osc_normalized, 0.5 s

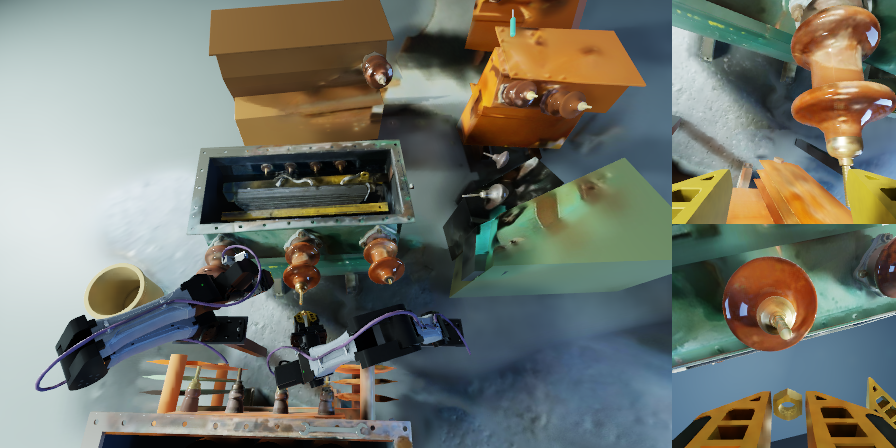R 40 47 794, 85 25 -45, -16 96 23, 14. L 134 187 818, 40 -29 -87, 26 -88 41, 57. Camera -145 -42 1767, 45 0 -89, 1 -100 1

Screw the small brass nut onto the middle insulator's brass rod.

[-0.003, 0.143, -0.046, -0.252, -0.078, -0.033, 1.00, 0.004, -0.013, 0.013, -0.012, -0.014, 0.004, -0.24]
